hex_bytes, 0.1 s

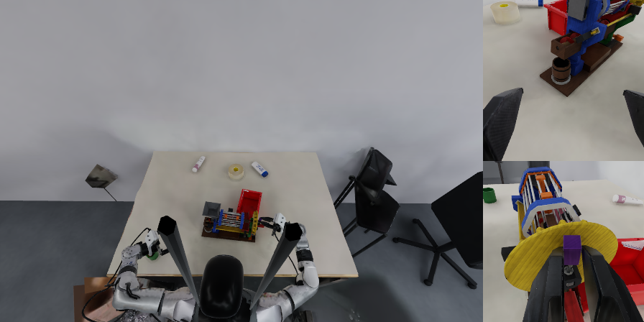R 102 876 390, -91 17 38, 37 -8 93, 12. L -302 893 320, 78 32 53, 57 -2 -82, 81. Camera 1061, 1 76 65, 100 -1 0

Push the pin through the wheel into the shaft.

7F3801806800800800FFF800800800800800800012
